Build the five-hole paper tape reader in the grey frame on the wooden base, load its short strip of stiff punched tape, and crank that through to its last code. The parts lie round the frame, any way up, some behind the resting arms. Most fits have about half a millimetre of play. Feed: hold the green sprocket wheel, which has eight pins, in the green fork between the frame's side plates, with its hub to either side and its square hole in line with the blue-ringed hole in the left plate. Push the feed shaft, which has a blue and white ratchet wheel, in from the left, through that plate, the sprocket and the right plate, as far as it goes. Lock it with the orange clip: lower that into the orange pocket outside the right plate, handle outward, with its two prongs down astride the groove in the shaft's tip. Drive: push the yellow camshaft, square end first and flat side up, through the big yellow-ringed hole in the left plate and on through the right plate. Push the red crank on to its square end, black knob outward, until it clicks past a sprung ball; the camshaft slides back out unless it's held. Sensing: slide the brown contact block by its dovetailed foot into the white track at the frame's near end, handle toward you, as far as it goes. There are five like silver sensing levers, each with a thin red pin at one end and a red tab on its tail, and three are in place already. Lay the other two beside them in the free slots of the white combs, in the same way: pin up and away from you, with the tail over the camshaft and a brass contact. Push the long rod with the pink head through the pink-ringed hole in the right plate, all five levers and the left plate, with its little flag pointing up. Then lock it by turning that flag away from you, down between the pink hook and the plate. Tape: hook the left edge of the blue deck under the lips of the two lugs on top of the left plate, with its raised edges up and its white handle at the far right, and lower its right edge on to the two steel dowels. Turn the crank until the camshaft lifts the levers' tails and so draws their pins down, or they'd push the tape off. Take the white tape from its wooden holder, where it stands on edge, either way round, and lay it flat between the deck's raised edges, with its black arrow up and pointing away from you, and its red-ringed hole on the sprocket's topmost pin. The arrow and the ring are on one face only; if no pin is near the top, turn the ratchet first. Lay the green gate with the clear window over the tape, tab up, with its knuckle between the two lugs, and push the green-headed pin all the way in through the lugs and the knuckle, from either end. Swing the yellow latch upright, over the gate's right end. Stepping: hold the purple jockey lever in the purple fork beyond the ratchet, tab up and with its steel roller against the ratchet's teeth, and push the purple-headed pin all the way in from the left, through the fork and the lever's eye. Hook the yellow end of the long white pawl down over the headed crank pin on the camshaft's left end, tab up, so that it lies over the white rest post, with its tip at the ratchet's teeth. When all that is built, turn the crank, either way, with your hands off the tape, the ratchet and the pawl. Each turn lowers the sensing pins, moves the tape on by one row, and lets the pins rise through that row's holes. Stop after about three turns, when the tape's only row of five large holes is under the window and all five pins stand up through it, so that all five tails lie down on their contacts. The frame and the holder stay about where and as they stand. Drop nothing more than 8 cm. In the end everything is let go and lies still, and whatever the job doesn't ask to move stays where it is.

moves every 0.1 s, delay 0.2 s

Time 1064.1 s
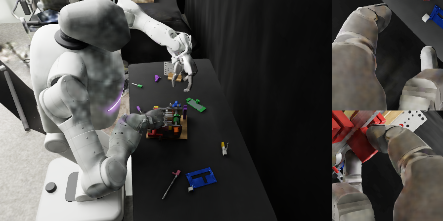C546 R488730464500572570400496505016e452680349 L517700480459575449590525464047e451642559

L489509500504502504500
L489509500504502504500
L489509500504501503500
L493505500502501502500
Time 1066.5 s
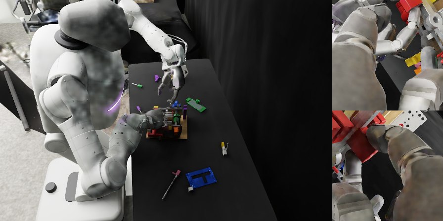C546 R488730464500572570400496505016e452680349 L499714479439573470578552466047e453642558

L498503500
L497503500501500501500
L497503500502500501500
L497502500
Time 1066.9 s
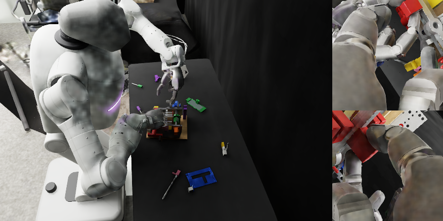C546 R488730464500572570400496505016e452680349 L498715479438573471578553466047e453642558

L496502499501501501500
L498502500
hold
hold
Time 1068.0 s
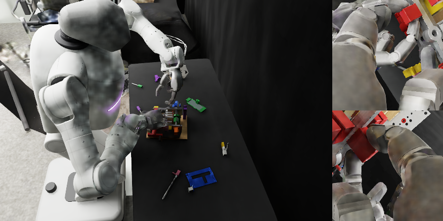C546 R488731464503570571401495509016e445685350 L496715479437572473577555467047e453643558

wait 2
R499501500
R499502500
R500502500
R500502500
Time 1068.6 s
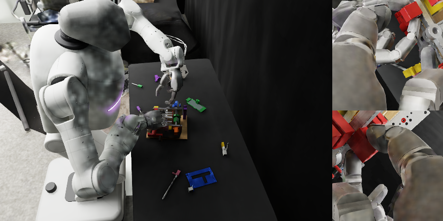C546 R488731464503570572401495510016e443686350 L496715479437572473577555467047e453643558

R500503501e491506502
R500503501e489507502
R499503500
R500503500
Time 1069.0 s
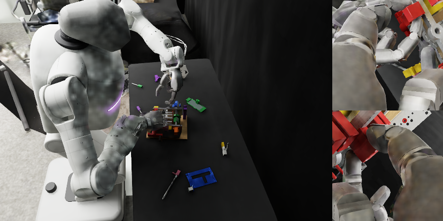C546 R488732464503570572401495510016e442687350 L496715479437572473577555467047e453643558

R500502500
R500502500
R500503500e491506502
R499502500e489507503
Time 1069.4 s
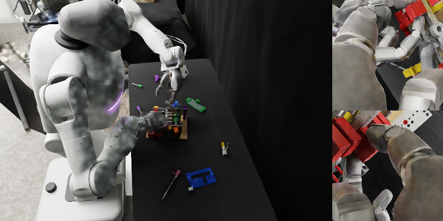C546 R488733464503570572401495510016e440688351 L496715479437572473577555467047e453643558

R498503500
R500503500
R500500500
R500500500
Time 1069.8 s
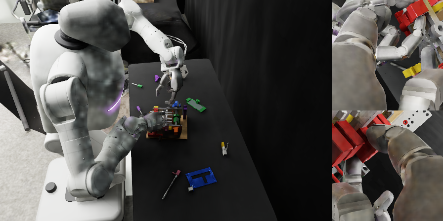C546 R488734464504569572401495510016e438689351 L496715479437572473577555467047e453643558

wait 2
R500499500
R500497500
R500497501
R501499502
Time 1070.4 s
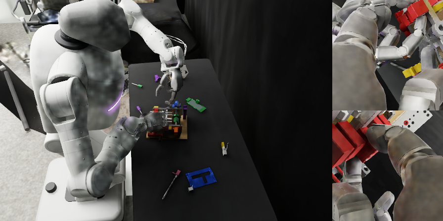C546 R488733464503570572401495509016e438689351 L496715479437572473577555467047e453643558

Re493505503
Re493504502
hold
hold
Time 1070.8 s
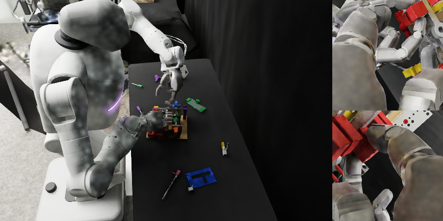C546 R488733464503570572401495510016e437690352 L496715479437572473577555467047e453643558

hold
R500501500
R500502500
R500500500
hold
R500500499
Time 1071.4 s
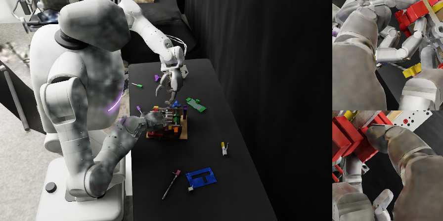C546 R488733464504569572401495510016e436690352 L496715479437572473577555467047e453643558

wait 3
R500498500
R500497500
R499499499
R498500497
R498500497e489503500
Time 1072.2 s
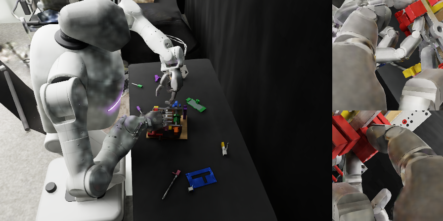C546 R488732464503570572401495509016e436690352 L496715479437572473577555467047e453643558

Re489504501
hold
hold
hold
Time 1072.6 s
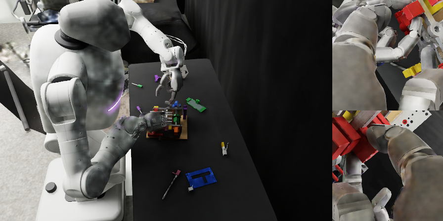C546 R488732463503570572401495510016e434691351 L496715479437572473577555467047e453643558

hold
R500501500
R500502500
R501502500
R501502499e489506504
R500502499e487506504
R499503500
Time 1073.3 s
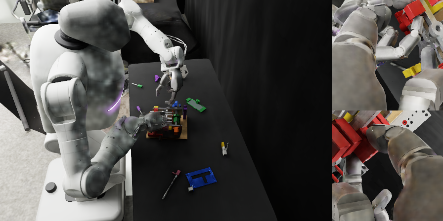C546 R488733463503570572401495509016e433691352 L496715479437572473577555467047e453643558

R500503500
R500503499
R500503499e491504503
R500502499e491504503
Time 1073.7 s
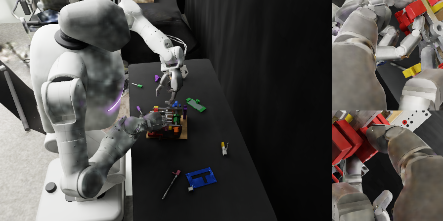C546 R488733464503569572401495509016e430693353 L496715479437572473577555467047e453643558

R499502499
R500500500
hold
hold
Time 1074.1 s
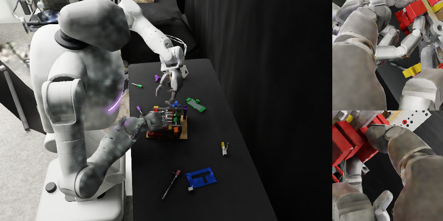C546 R488734464503569572401495509016e428694354 L496715479437572473577555467047e453643558

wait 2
R502500500500501499490
R502500500
R502500500
Re491505504
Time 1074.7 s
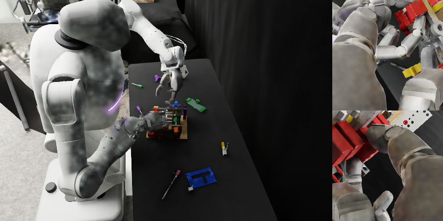C546 R488734464504570572401496510016e427694354 L496715479437572473577555467047e453643558

Re491504504
hold
hold
hold
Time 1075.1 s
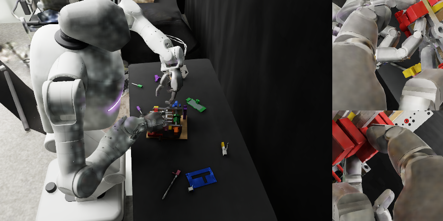C546 R488734464505570572401496510016e426695355 L496715479437572473577555467047e453643558

R500501500
hold
R500502500
R500502500e490505505
R500502500e488505506
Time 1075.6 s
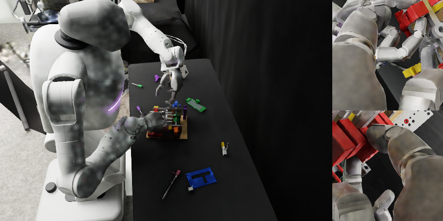C546 R488734464504569572401496510016e425695355 L496715479437572473577555467047e453643558

R499502500
R500502500
R500502500
R500502500e490504505
